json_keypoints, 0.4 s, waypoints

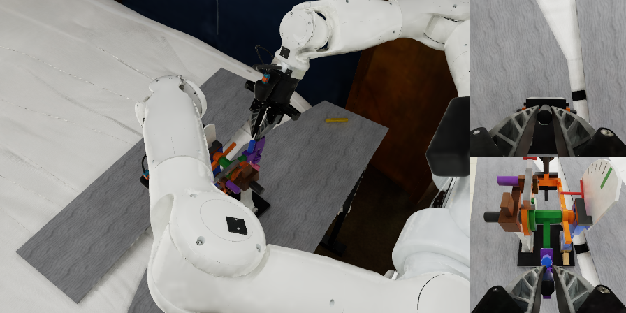R 421 -102 342, 10 53 -84, 99 -16 1, 14. L 461 130 320, 1 6 -100, 99 -16 0, 14. Camera 108 450 1038, 36 -52 -78, -82 -57 0
{"right": {"points": [409.3, -165.8, 443.0, 404.1, -99.3, 341.9, 437.5, -104.8, 342.2]}, "left": {"points": [460.0, 122.8, 439.9, 477.7, 126.7, 320.1, 444.2, 132.3, 320.1]}}

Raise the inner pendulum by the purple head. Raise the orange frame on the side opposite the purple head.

{"right": {"points": [409.9, -164.2, 445.6, 412.0, -98.6, 344.7, 431.8, -101.7, 345.0]}, "left": {"points": [459.9, 122.7, 440.0, 470.8, 127.9, 320.2, 451.0, 131.2, 320.3]}}
